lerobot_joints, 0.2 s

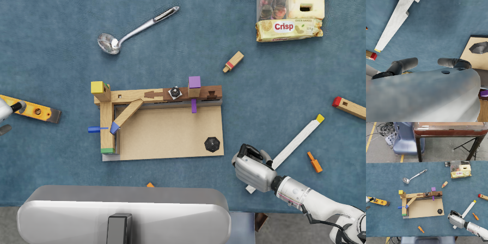R joints 36 -74 -16 -88 -110 60 -72, 308 -237 73, 62 -20 -76, 7 98 -19, 37, tips 3 96 121, -9 129 148, -17 78 93, -35 75 87, -51 83 81. L joints -44 -52 26 -70 104 79 -22, 374 367 213, -1 -28 -96, 74 -64 18, 39, tips -1 87 124, 19 122 151, 18 81 75, 34 84 74, 51 87 68. Camera 226 -42 1136, 15 0 -99, 0 -100 0
{"right_j1.pos": 36.3, "right_j2.pos": -73.7, "right_j3.pos": -15.8, "right_j4.pos": -87.7, "right_j5.pos": -109.6, "right_j6.pos": 60.4, "right_j7.pos": -72.4, "right_grip.pos": 35, "right_thumb_x.pos": 3.3, "right_thumb_y.pos": 96.3, "right_thumb_z.pos": 120.6, "right_index_x.pos": -9.2, "right_index_y.pos": 129.0, "right_index_z.pos": 147.9, "right_middle_x.pos": -17.3, "right_middle_y.pos": 78.4, "right_middle_z.pos": 92.9, "right_ring_x.pos": -34.6, "right_ring_y.pos": 74.8, "right_ring_z.pos": 87.4, "right_little_x.pos": -51.3, "right_little_y.pos": 83.2, "right_little_z.pos": 81.4, "left_j1.pos": -44.2, "left_j2.pos": -51.5, "left_j3.pos": 26.0, "left_j4.pos": -70.2, "left_j5.pos": 104.1, "left_j6.pos": 78.7, "left_j7.pos": -22.1, "left_grip.pos": 38, "left_thumb_x.pos": -0.7, "left_thumb_y.pos": 87.2, "left_thumb_z.pos": 124.0, "left_index_x.pos": 19.1, "left_index_y.pos": 121.9, "left_index_z.pos": 151.1, "left_middle_x.pos": 18.2, "left_middle_y.pos": 80.5, "left_middle_z.pos": 75.1, "left_ring_x.pos": 33.8, "left_ring_y.pos": 83.6, "left_ring_z.pos": 73.5, "left_little_x.pos": 50.9, "left_little_y.pos": 86.5, "left_little_z.pos": 68.4}

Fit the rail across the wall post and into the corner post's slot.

{"right_j1.pos": 33.9, "right_j2.pos": -72.9, "right_j3.pos": -15.5, "right_j4.pos": -91.2, "right_j5.pos": -105.8, "right_j6.pos": 60.6, "right_j7.pos": -69.3, "right_grip.pos": 41, "right_thumb_x.pos": 3.4, "right_thumb_y.pos": 96.6, "right_thumb_z.pos": 120.1, "right_index_x.pos": -9.3, "right_index_y.pos": 128.2, "right_index_z.pos": 147.8, "right_middle_x.pos": -17.4, "right_middle_y.pos": 78.4, "right_middle_z.pos": 93.1, "right_ring_x.pos": -34.5, "right_ring_y.pos": 74.8, "right_ring_z.pos": 87.3, "right_little_x.pos": -51.3, "right_little_y.pos": 83.2, "right_little_z.pos": 81.3, "left_j1.pos": -44.2, "left_j2.pos": -51.5, "left_j3.pos": 26.0, "left_j4.pos": -70.2, "left_j5.pos": 104.1, "left_j6.pos": 78.7, "left_j7.pos": -22.1, "left_grip.pos": 42, "left_thumb_x.pos": -0.7, "left_thumb_y.pos": 87.4, "left_thumb_z.pos": 123.7, "left_index_x.pos": 19.1, "left_index_y.pos": 121.3, "left_index_z.pos": 150.9, "left_middle_x.pos": 18.3, "left_middle_y.pos": 80.4, "left_middle_z.pos": 75.2, "left_ring_x.pos": 33.8, "left_ring_y.pos": 83.6, "left_ring_z.pos": 73.4, "left_little_x.pos": 50.8, "left_little_y.pos": 86.6, "left_little_z.pos": 68.2}
